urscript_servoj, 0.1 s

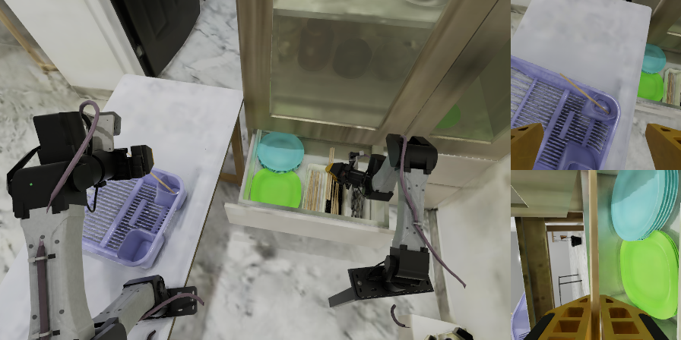R joints -14 161 61 60 -60 49, 428 -262 -150, 57 76 -31, -13 -29 -95, 3. L joints 4 65 83 -69 8 5, 274 312 302, 64 -8 -76, -6 -100 5, 84. Camera -87 43 860, 47 -2 -88, -9 -100 -2
servoj([-0.2402, 2.8069, 1.0572, 1.0463, -1.0495, 0.8623]) # right
rq_move(247) # right
servoj([0.0785, 1.1283, 1.4533, -1.2071, 0.1399, 0.0809]) # left
rq_move(27) # left

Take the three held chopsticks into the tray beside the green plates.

servoj([-0.2090, 2.9285, 1.1687, 1.0165, -0.9687, 0.7966]) # right
rq_move(255) # right
servoj([0.2214, 1.1547, 1.3403, -1.0287, 0.3538, 0.1108]) # left
rq_move(60) # left
